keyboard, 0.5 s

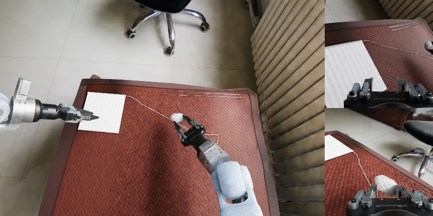R 59 724 282, -42 47 78, 81 -20 56, 34. L -250 695 285, 72 67 19, 64 -54 -54, 46. Camera 801, 0 91 41, 100 0 0

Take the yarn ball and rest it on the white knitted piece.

R> a60 r4 s10 i4 q10 l2 x34 L> d16 r8 s11 k4 e4 l5
